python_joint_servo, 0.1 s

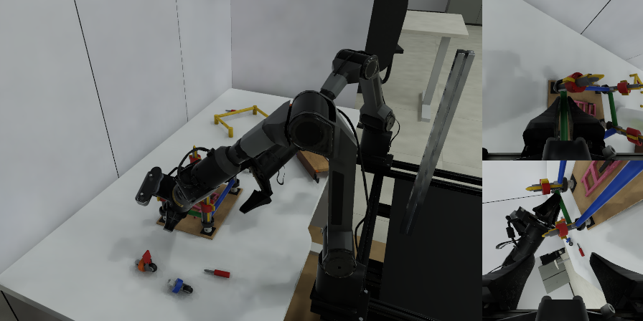R joints 67 123 -79 3 -17 98, 252 234 115, 40 84 -36, -34 -23 -91, 99. L joints 13 97 -51 -64 34 53, 391 287 67, 54 -38 -75, 4 -88 48, 12. Camera -31 842 643, 34 -77 -55, -91 -41 0
right.servo_j([1.171, 2.142, -1.384, 0.059, -0.302, 1.714])
right.gripper.move(0.099)
left.servo_j([0.224, 1.693, -0.894, -1.117, 0.593, 0.928])
left.gripper.move(0.012)

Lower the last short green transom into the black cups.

right.gripper.move(0.100)
left.servo_j([0.195, 1.685, -0.889, -1.117, 0.567, 0.910])
left.gripper.move(0.000)
